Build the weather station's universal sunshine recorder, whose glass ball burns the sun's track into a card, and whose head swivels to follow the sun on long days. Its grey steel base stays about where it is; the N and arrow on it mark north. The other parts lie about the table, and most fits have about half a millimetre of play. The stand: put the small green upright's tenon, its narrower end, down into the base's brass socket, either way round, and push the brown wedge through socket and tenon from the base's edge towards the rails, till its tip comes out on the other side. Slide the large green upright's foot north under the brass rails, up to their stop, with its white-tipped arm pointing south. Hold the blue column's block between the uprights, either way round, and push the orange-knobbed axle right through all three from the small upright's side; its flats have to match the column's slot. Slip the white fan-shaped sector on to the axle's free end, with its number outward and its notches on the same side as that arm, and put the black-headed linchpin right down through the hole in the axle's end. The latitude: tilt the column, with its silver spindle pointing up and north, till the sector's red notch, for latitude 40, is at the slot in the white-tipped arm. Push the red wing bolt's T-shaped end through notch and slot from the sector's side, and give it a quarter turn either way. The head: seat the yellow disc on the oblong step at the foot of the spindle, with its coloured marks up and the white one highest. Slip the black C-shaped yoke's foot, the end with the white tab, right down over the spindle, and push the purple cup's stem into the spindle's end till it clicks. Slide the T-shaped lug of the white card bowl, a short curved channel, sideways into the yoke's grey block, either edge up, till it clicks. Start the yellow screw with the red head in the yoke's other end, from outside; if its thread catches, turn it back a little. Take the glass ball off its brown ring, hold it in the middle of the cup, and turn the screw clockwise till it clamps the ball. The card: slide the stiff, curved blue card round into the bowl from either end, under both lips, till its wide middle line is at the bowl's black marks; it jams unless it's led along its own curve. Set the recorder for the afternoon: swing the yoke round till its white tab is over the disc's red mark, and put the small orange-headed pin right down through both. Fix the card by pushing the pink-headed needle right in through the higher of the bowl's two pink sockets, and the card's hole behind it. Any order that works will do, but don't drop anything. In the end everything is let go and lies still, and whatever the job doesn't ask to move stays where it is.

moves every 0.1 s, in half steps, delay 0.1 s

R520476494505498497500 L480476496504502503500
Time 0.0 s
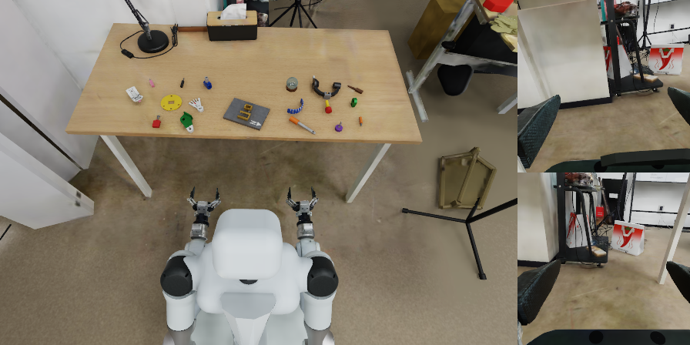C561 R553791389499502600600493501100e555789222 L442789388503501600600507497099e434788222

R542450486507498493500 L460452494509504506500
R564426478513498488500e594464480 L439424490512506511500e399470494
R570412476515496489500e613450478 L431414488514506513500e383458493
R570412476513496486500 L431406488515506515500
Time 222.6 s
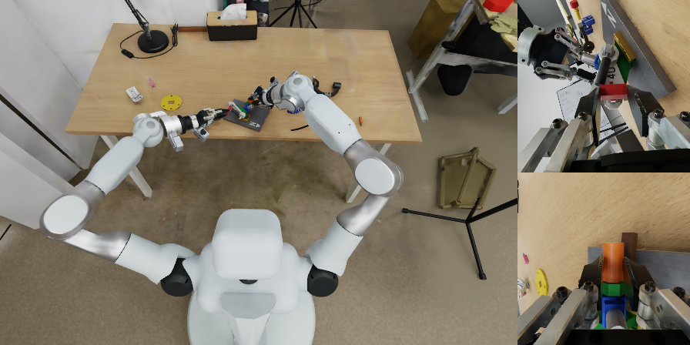C561 R494711444448569551567570473020e584661330 L473706424583522551466593516025e374674304

hold
hold
hold
R500500500500500500514
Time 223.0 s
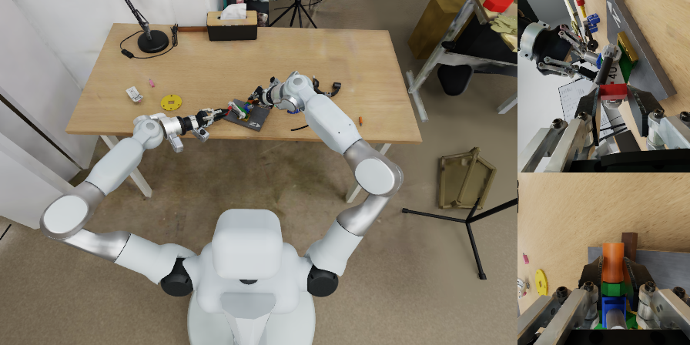C561 R494711444448569551567570473020e584661330 L473706424584520551469594514025e374675305

R500500500500500500508
R502500500500500500505
R509502506
R522484492500504500500
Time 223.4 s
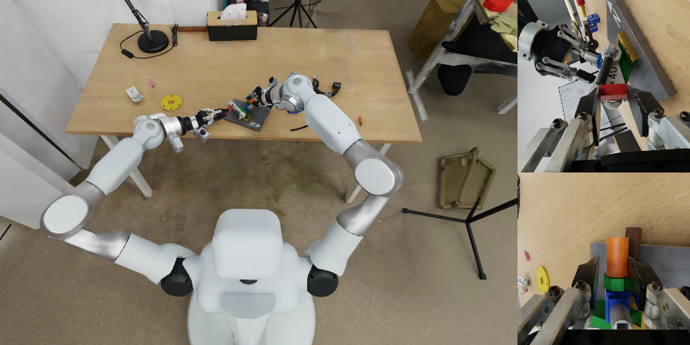C561 R493711443447569550566570473028e584661330 L473705424584520551469594514025e374676305

R535466479497504504500
R531460480491508514500
R518472489485510525500
R513480495482512529500
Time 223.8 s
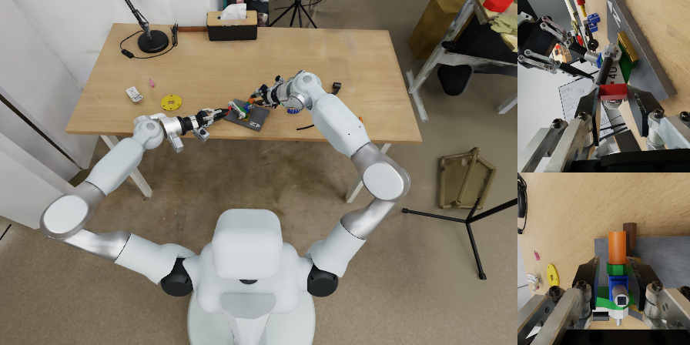C561 R497705440446568549562572469028e587661327 L473705424584520551469594514025e374676305

R515482497481514531500
R511482496481514531500
R511484496480514531500
R511488494478516528533 Le493512503
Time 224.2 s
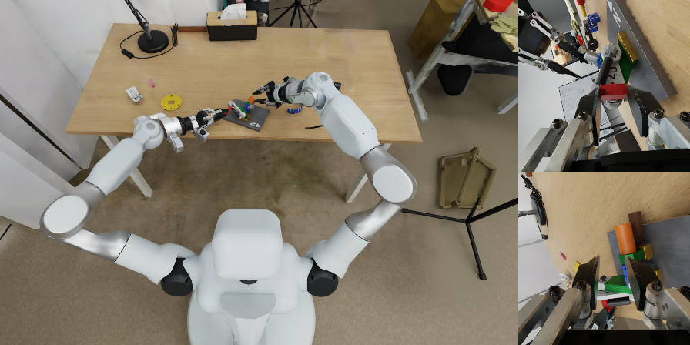C561 R498700438434560546539579453028e594665326 L473705425584519551469594514025e374676305

R511488494478516528533 Le493512503
R509490494480516529523
R509492494478518528506
R507492493478518526500
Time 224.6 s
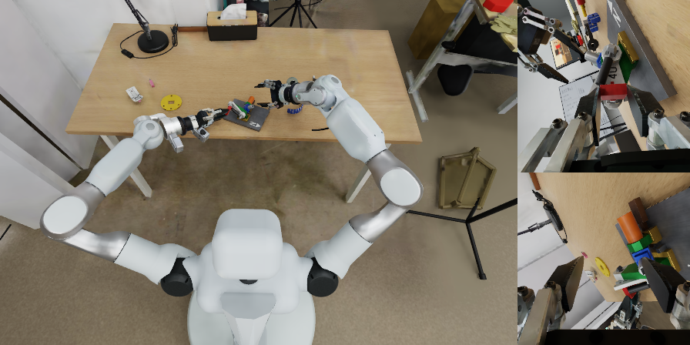C561 R500697437428552546515577438059e600668325 L473706425584519551470594514025e373677305

R507490493478518526500
R509492494478518526500
R509494494478518526500
R507496493477518524500 L500500500500500500519
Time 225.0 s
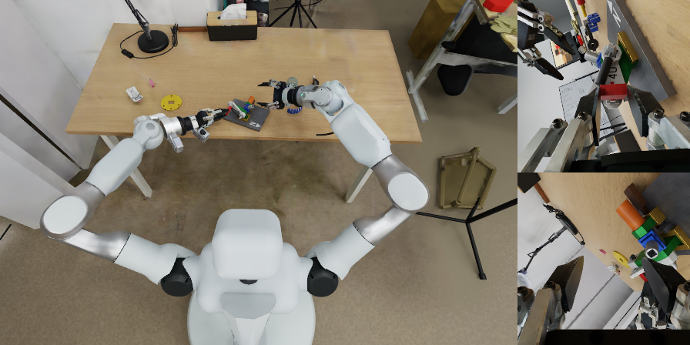C561 R501694436424544548492567426059e605671322 L473706425584519551470594514025e373677305

R508496491477520524500 L500498498500502500519
R507494493477520524500 L501498496500502500515
R508494491477518524500 L500496498500500500505
R508494491477518524500 L476490487e480522480
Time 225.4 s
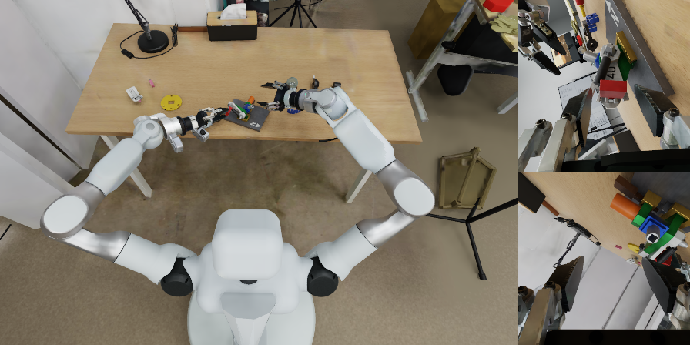C561 R502692435424539552470550419059e609674320 L473706425584520551469594514042e372677304

R510498492477520524500 L454486474499500504500e467534461
R508498491475520521500e511502484 L443486488501494516500
R506498491475518521500e509500486 L447490508500488529500
R509498494476520520500 L445492519501486533500
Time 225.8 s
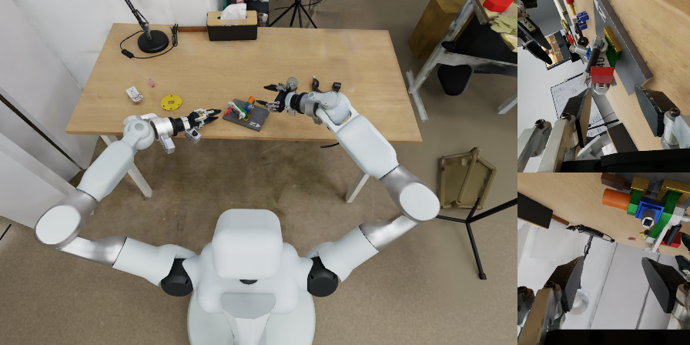C561 R503691433425536556453531417059e611676318 L465706423581525552463592512043e369680300

R511504494473520521500 L445494521501486535500
R506498491475518521500 L444496523499486535540
R508500491475518521500 L444494523499486535540
R508500491473518521500 L444496525499484535540
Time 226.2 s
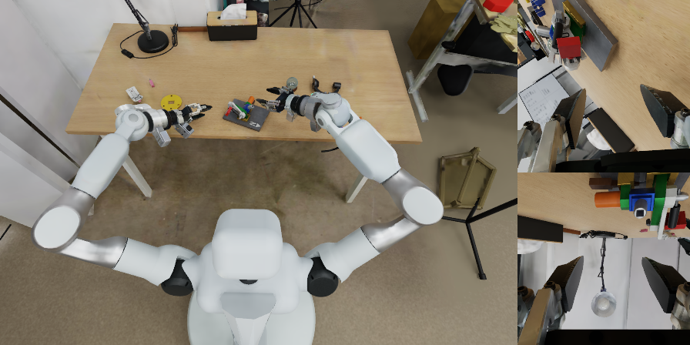C561 R505690432428535560438507422059e613677316 L454707427566545560440580506054e374672297

R508500491474518519500e498484481 L444496523501484537526e526468501
R508500491474518519500e494478478 L444496523501486537514e527472506
R509504494474518519500 L446494524499486535506
R511510496472516519500 L446494524499486535500
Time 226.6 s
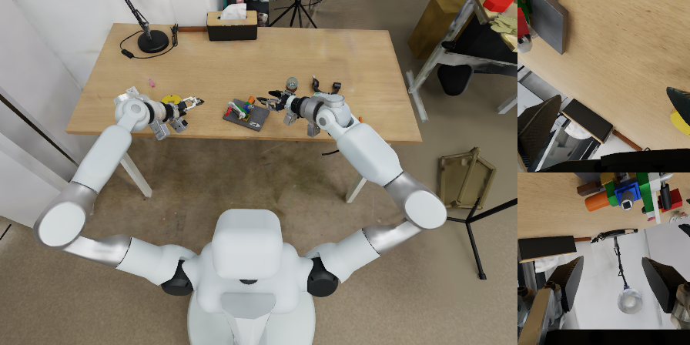C561 R506689430431535563428479434059e613674312 L440708433542562566419559496098e381664297

R509508494472516519500 L444496525499484536500
R511506496473518521500 L444498525499484536500
R509506494473516521500 L446500524499486536500
R511510494473516521500e497486485 L444504523499486535500
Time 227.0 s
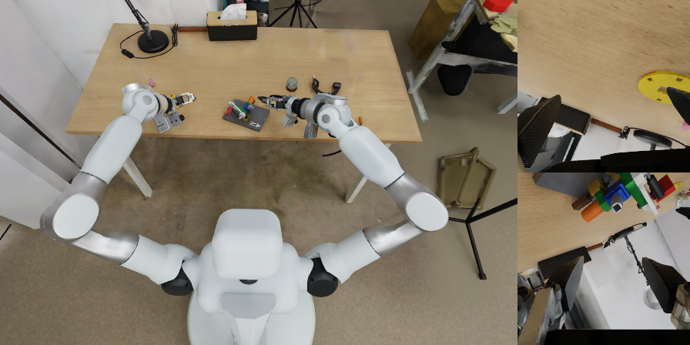C561 R507690429433538564427455449059e613673311 L429708438516570569407535486098e391655299

R511506494473516521500e495486485 L444504525499484535500
R509510494473514521500 L444504525497484536500
R509510496473512523500 L446504524497484536500
R511512496473512523500 L462528519499490524500e519498528
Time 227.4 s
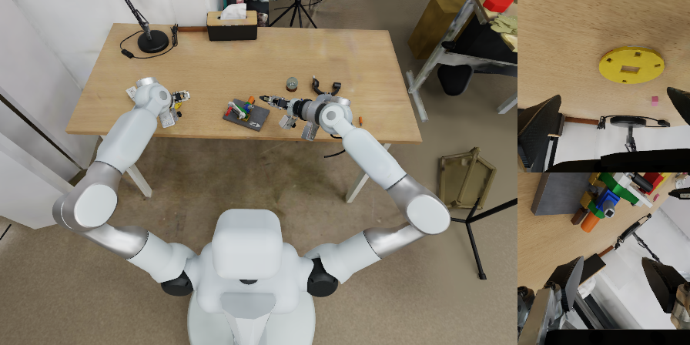C561 R508691427433540563431435468059e613672309 L417709443489572569404510475098e401651304

R513510498475512521500 L480550510499494514500e498510522
R510506500483508515500 L492552500497498505500
R511508498482510517500 L505526497
R511510496477512522500 L504504499
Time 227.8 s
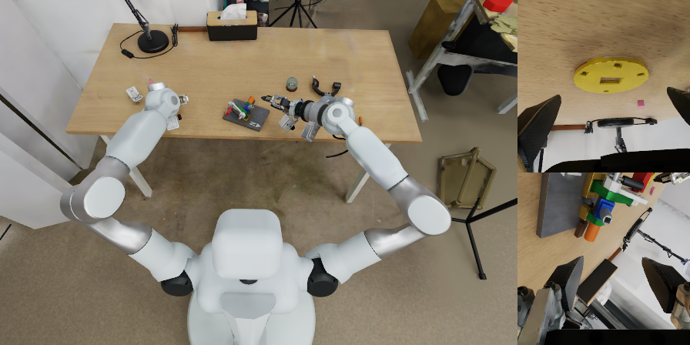C561 R510693426432540561440422484059e614673308 L412716445479570568405500470098e403651308

R511516494474510525500
R509516496474510527500
R511520496474510527500
R511520494474510527500
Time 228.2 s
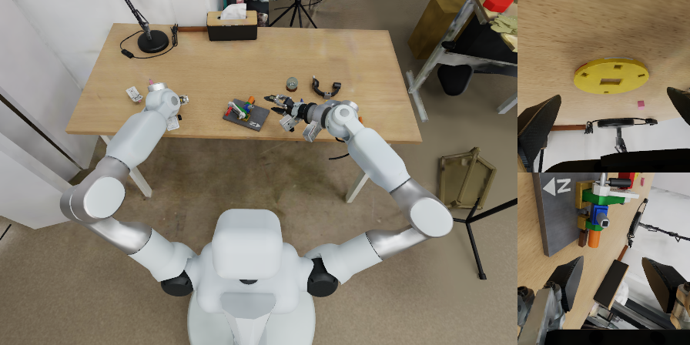C561 R511694425429537559456410503059e617676307 L412716445479570568405500470098e403651308

R511522494474510529500
R509522494476508528500
R507518497486504518500
R507514497489504514500
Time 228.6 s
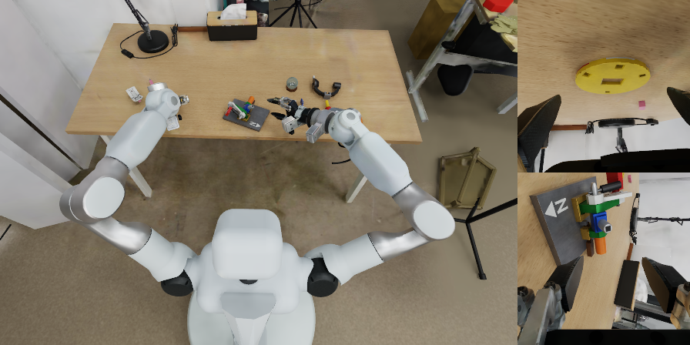C561 R512697424425533558474406521059e620680306 L412716445479571568404500471098e403651308

R507514497486506520500
R509516498485506522500
R509520498485506522500
R507518495485506522500
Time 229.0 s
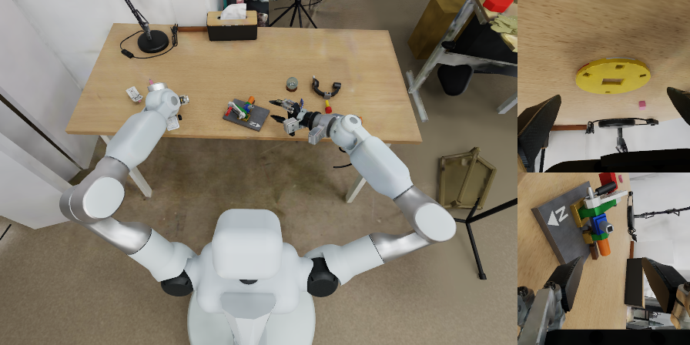C561 R513699423423529558486405529059e622683306 L412716445479571568404500471098e403651308

R505514497489504512500
R502508500
R502504502
R502504502
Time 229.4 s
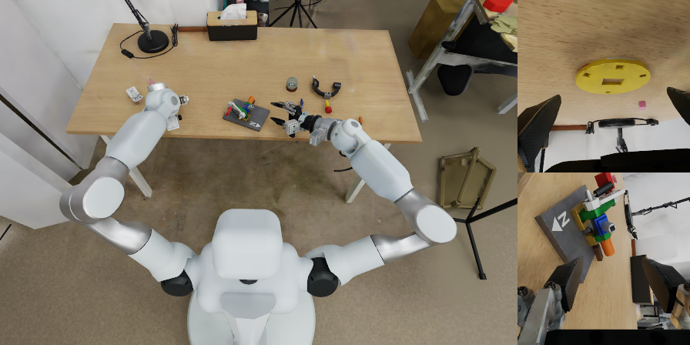C561 R514701422423526558495407535059e624686305 L412716445479571568404500471098e403651308

R502504500
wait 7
L496508507
L493516513
L495518515
L495512515
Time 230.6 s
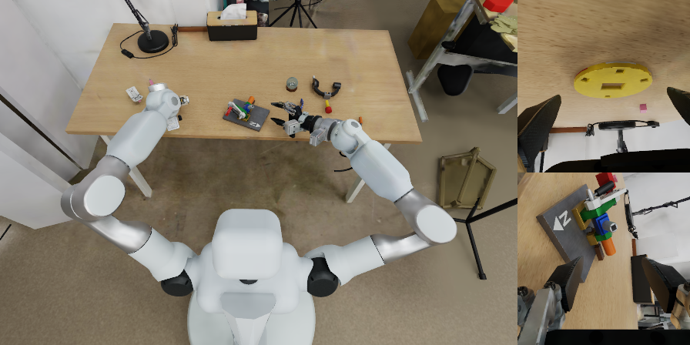C561 R514701422423526558495407536059e624686305 L412718446479571567404500471098e402652310

L496506511
L496506511
L496506511
L496510511
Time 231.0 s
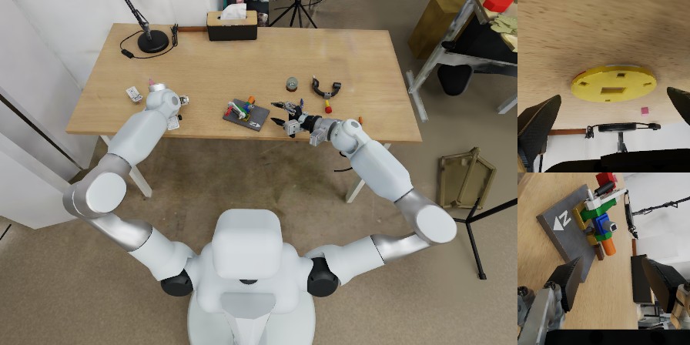C561 R514701422423526558495407536059e624686305 L411720448479571568404500471098e402652311

L496506509
L497502505500498500476
L499498504500498500476
L500498502500500500482
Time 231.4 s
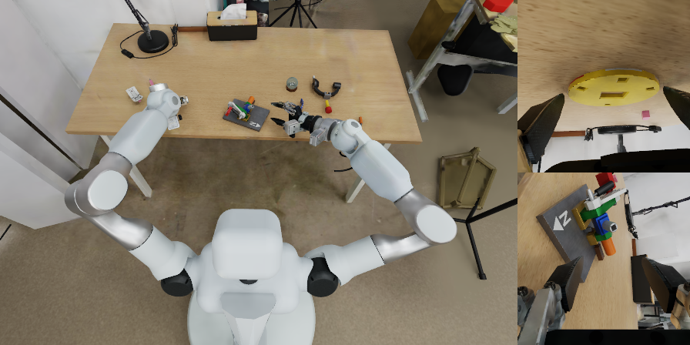C561 R514701422423526558496407536059e624686305 L411721450479571567404500470089e403653313

L500498502500500500489
L500498502500500500489
L500498500500500500489
hold
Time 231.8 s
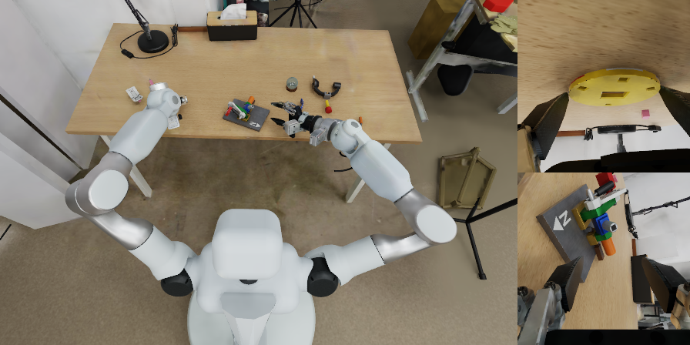C561 R514701422423526558496407536059e624686305 L410721450479571567405500470086e403653313

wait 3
R497496504510500492540
R495490505519502486540
R489484504526504481529
R485484501529504477510
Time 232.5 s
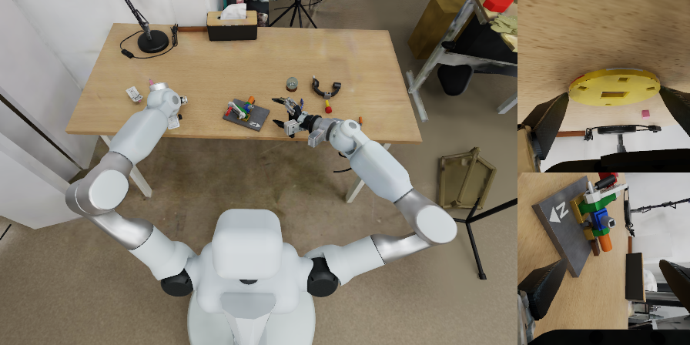C561 R514700424425525562490404527094e623685304 L410721450479571567405500470086e403653313

R484484501529504475500
R483484503531504476500
R483484503531502476500
R484488501531502476500
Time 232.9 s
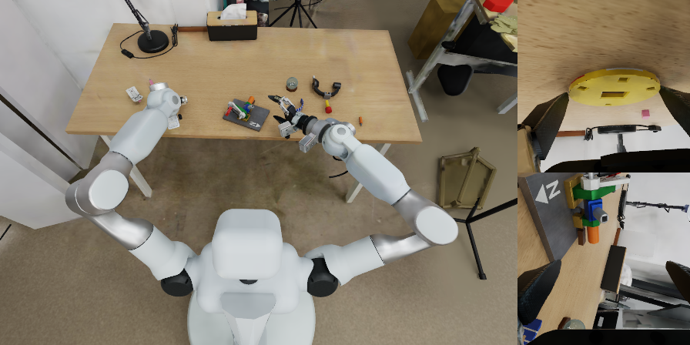C561 R512697425432523570473404505099e622682304 L410721450479571567405500470086e403653313

R485484503531502476500
R484486501531502476500
R487484503533502476500
R485488501531500476500
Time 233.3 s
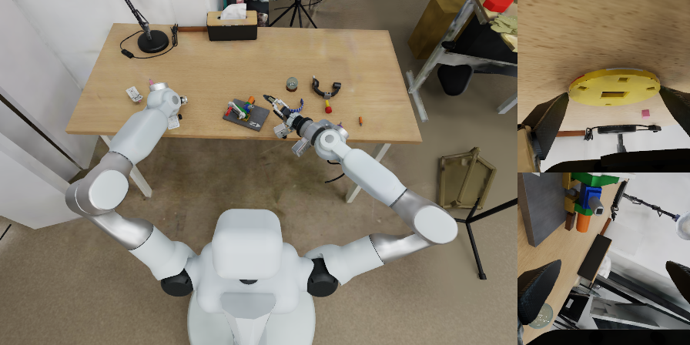C561 R510693427438516576457411484099e620679304 L410721450479571567405500470086e403653313

R485488503531500478500
R485486503533500478500
R487488503531500476500
R487488503531498476500
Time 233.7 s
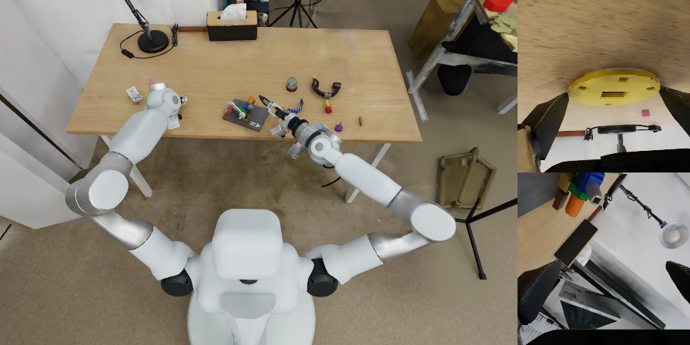C561 R508691428440509579445424466099e618676304 L410721450479571567405500470086e403653313

R487484503533498478500
R489488504531500478500
R485490503531498478500
R487488505531498478500
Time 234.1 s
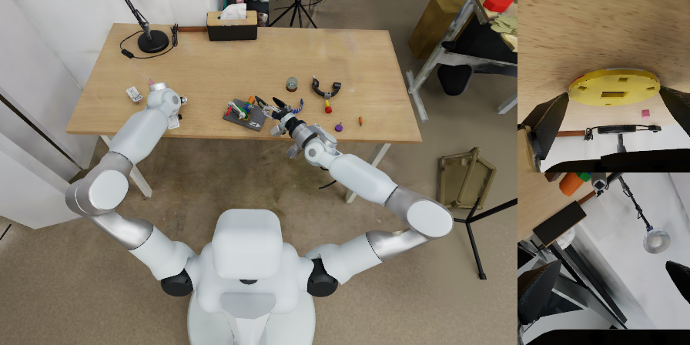C561 R506687429440498580433447448099e615673306 L410721450479571567405500470086e403653313

R488490508531498478500 L504474501500498498490
R490488508531498476500 L508448500499498496490
R490488508531498476500 L524436501497494483490
R490486508531498476500 L538444502493490472490
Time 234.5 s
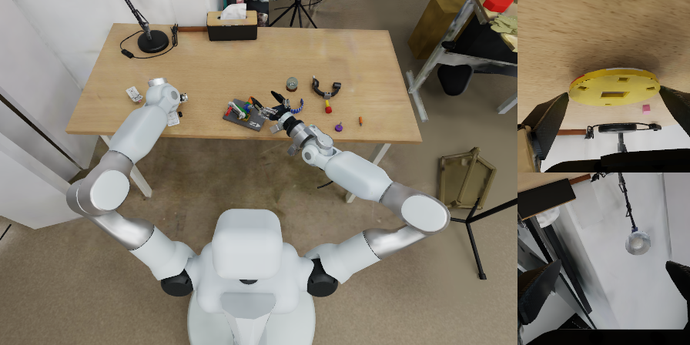C561 R503684430437490577427473437099e611669308 L413716449481573565405503469086e405652313

R490486508531498476500 L547452501492488468490
R492486509531498476500 L549454502490488467490
R492484509531498476500e491498514 L547456501490488467490
R492484511529498475500e495502515 L546454503490488467490
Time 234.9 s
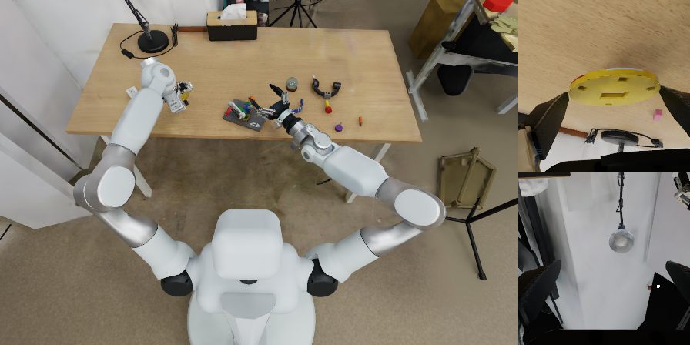C561 R501681431433483573426502432099e607666310 L424708448495581558411523461086e408651316

R492482511529498477500 L547456501490488467490
R490480510531498476500 L549456502491488465490e491522533
R492486511529498475500 L549458502491488465490e489526534
R494484511529498475500e503512515 L549460502491488463490
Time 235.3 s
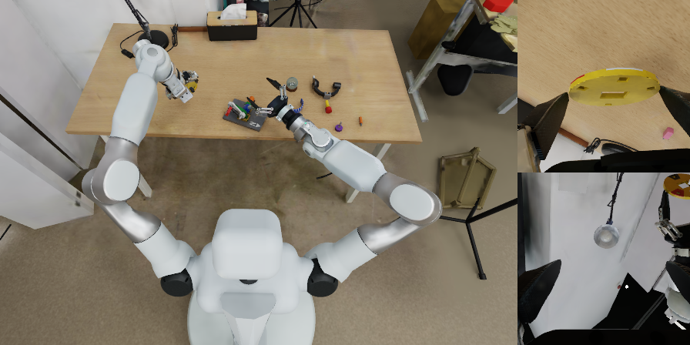C561 R499678432428480567431530434099e605665312 L435700446511585551422539451086e410653321

R494482511530498473500e511520517 L549458502491488465490
R496478511529500475500 L549458500488488467490
R492476511529500475500 L551458500488488467490
R490480508530498473500e498504512 L549458500491488465490
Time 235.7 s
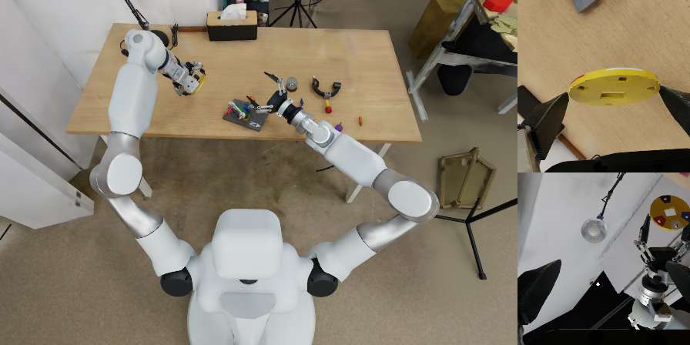C561 R497676433423481561440556442099e605666315 L447692445529584546438553442086e411657327

R494480511530500471500e506512511 L549460500489488465490
R495476513529502475500 L549462498489488465490
R490474508529500475500 L551462500489488465490
R488478508528500471500e493498507 L552460496489488465490
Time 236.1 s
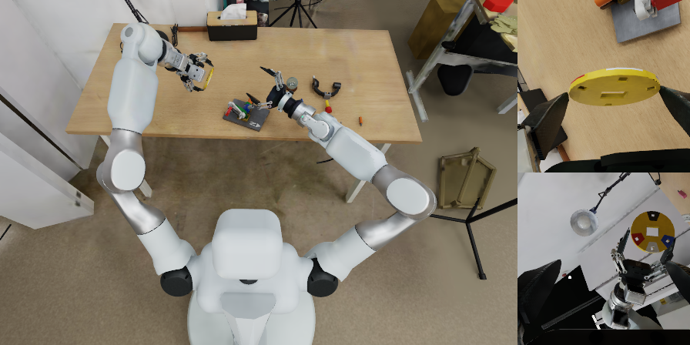C561 R495673435419485557455577456099e604666316 L458683445546578542458561433086e412659331

R492476511528502471500e499502506 L549462498489488465490
R492472509528502473500 L552462496489488465490
R490476508528504471500 L549464498487488465490
R488476508526504471500 L550466496488490467490
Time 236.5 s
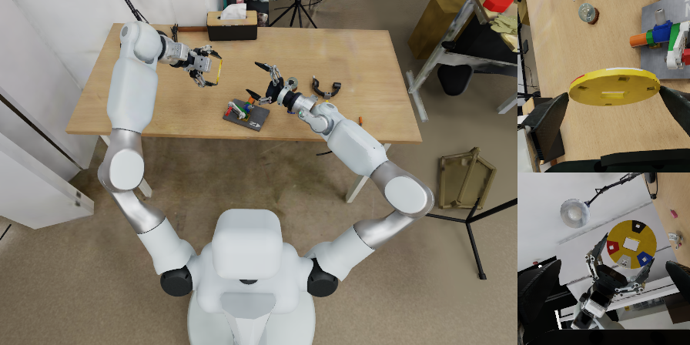C561 R493670436417491555473592473099e602665317 L469674444561568541480563425086e411660332

R494484507515502485500e501504504 L529484498494494480490
R496486507513504486500e507508506 L525484497493496482490
R497488505515504485500 L529476496492494478490
R490480500518502483500 L529478498492494480490
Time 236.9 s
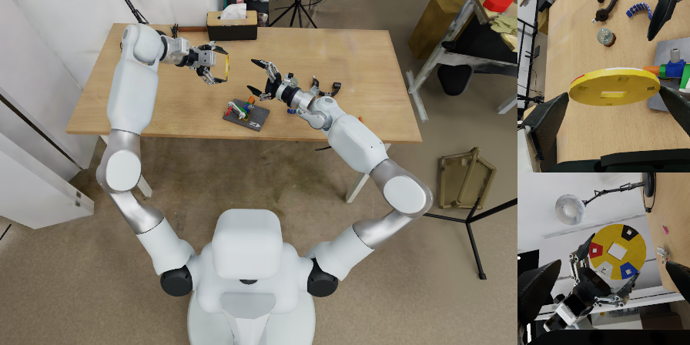C561 R492668437417497556486598485099e600664317 L477669443570559541495561421086e409661332

R493484503511502488500 L519492498494496489490e497496493
R497488505510502490500 L517490497496496489490
R497490505513502488500e500500502 L515492499496496491490
R493490503511504488500e502502502 L513490497496498491490
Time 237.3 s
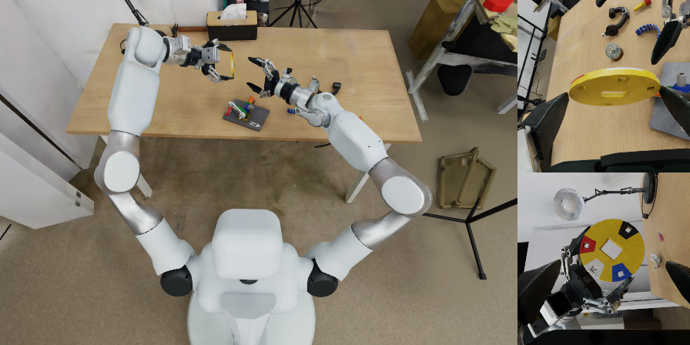C561 R491666438417500556496600494099e598662316 L482666443574553541503558418086e408661331

R494486501508502489500 L511490498498498491490
R496486501510502492500 L510494500498498491490
R496488501507502495500 L506496499497498493490
R494490501511502488500 L502498498
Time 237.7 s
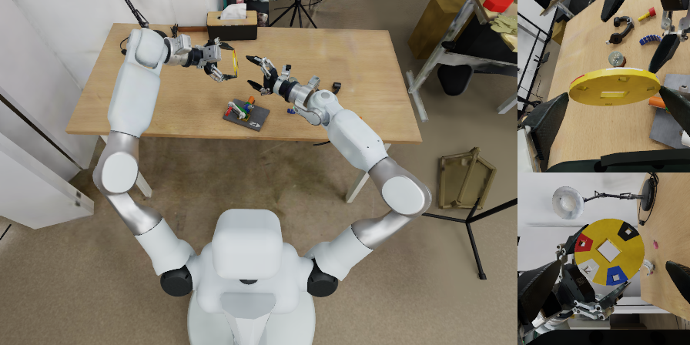C561 R490665438419502558503600501099e598661316 L484665443576550541508556418086e407661330

R491490504516504481500
R493486503511504488500
R498490502
R502496502
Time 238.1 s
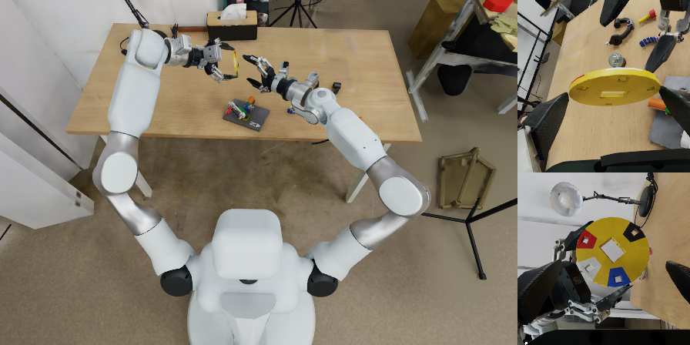C561 R489664439420505560512599507099e596659315 L484665443577549541508556417086e407661330

hold
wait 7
R486500509
R474500517500498500500
R474504515
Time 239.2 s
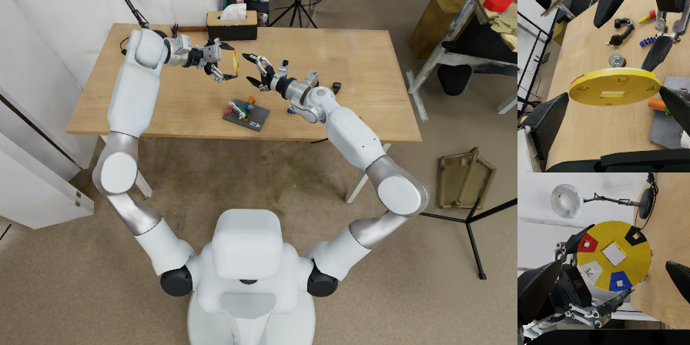C561 R488663440420505560512599507099e595659316 L484664443577549541509555417086e407661330

R481500512
R483498511
R482500511
R486500509
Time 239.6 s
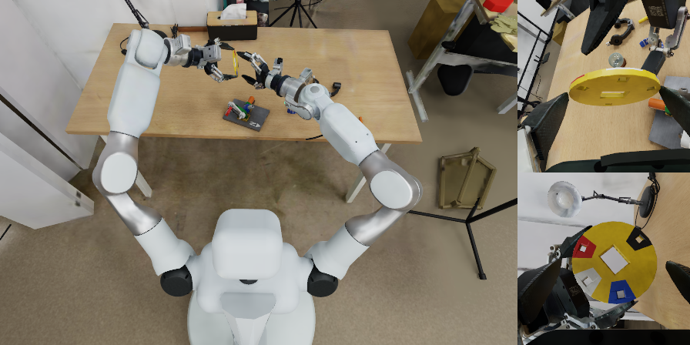C561 R484664443420505559512599507099e591658320 L484664443577549541509555417086e407661330

R491500506
R491500506e502508513
R488500508e499510516
R486502507
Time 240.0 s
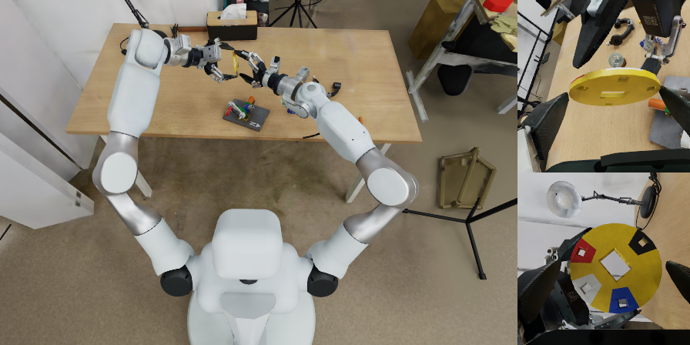C561 R481664444420505559512599507099e590659322 L484664443577549541509555417086e407661330

R493500505500500500475
R496502499500498500475
R500500500500500500482
R500498500500500500488
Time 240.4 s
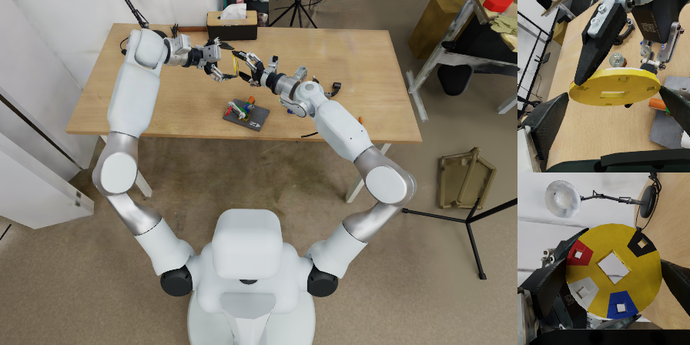C561 R480664445420506559512599507087e589659323 L484664443577549541509556417086e407661330

R500498500500500500488
R500498500500500502488
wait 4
L502500500500500500514
L502500500500500500511
L500500500500500500508
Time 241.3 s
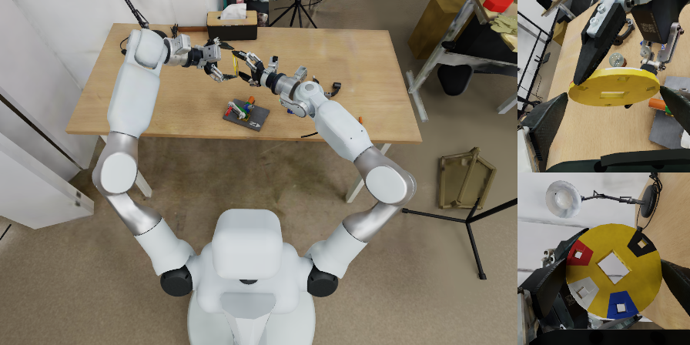C561 R480664445420505559511599507087e589659323 L484664443577549541509555417091e407661330

hold
hold
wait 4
L480488490
L462476478
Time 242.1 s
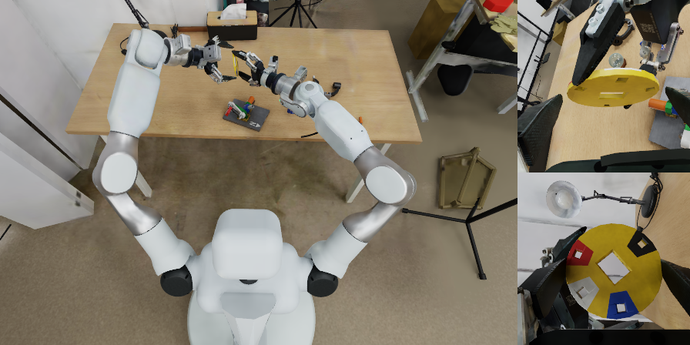C561 R480664445420505559511599507087e589659323 L484664442577549541509555417096e406661329

R507514495493506494490 L455490462498492498500
R515524489486514489490 L463516452496484497500
R516524483482516488490 L481546441493482496500
R514526482482516490490 L498560438491484496500
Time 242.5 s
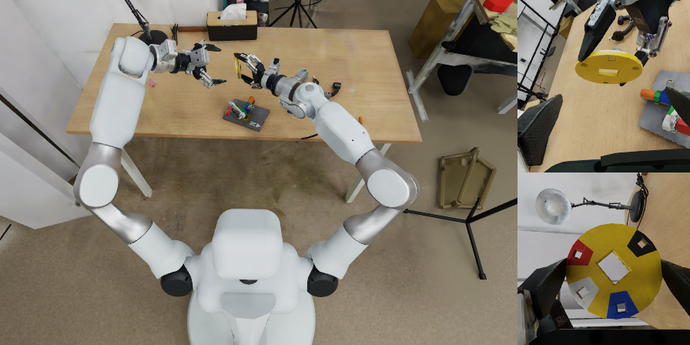C561 R483667444424513564516599499087e589657320 L475663435574547547518554418096e397660319

R515528487484516491490 L503564437491484496500
R511530484484514489490 L500562441491482496464
R513528484482514488490 L500560439491484496464
R513528486482516488490 L499560443491484496473
